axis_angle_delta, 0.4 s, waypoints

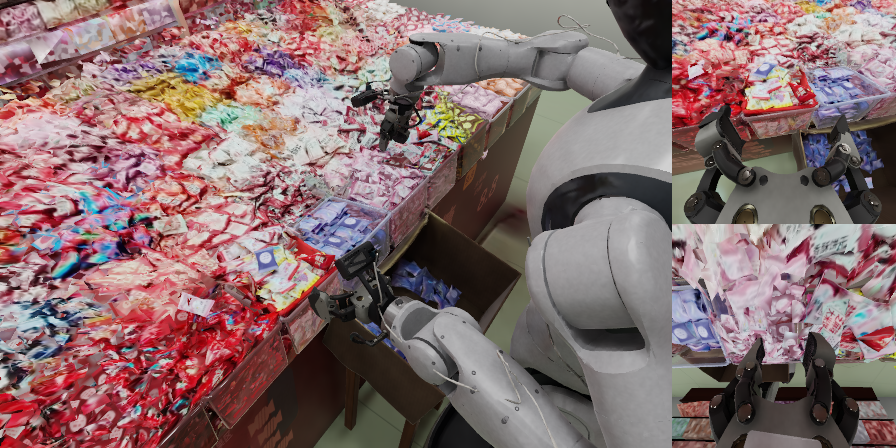R 537 -230 233, 19 0 -98, -5 -100 -1, 55. L 358 232 242, 95 -17 -26, -18 -98 1, 121. Camera 41 650 882, 44 -58 -69, -79 -61 0

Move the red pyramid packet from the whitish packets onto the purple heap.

right position: -2.1 -15.2 0.6; rotation: -0.01 0.69 -0.72 9.2; gripper: 5.6
